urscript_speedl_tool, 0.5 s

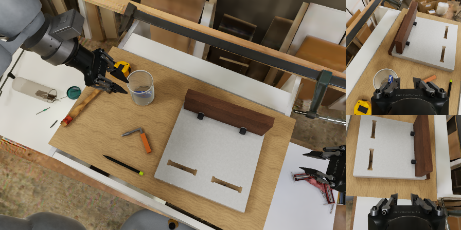R 318 614 123, -25 91 32, 36 -21 91, 30. L -123 586 314, 53 85 -2, -5 0 -100, 30. Camera 1161, 0 93 37, 100 0 0

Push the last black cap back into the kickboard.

speedl(in_tool([-0.040, -0.010, -0.058, -0.02, 0.19, 0.65]), a=5) # right
rq_move(179) # right
speedl(in_tool([0.000, 0.000, 0.000, 0.00, 0.00, 0.00]), a=5) # left
rq_move(179) # left
